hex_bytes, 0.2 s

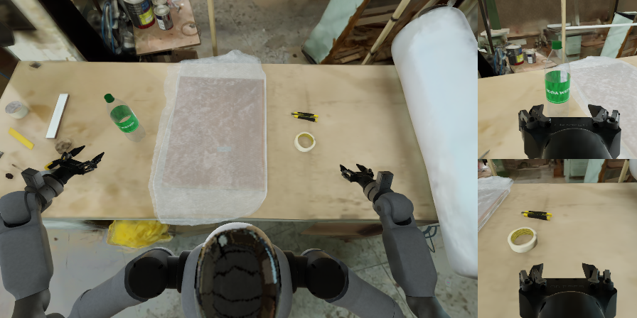R 484 948 390, -6 64 76, 100 3 5, 72. L -547 832 402, 29 42 86, 95 1 -32, 83. Camera 1076, 1 92 40, 100 -1 0

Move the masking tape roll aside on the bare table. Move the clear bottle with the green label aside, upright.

8407398BB78A7E886B5388CC7F887F8398517E8364
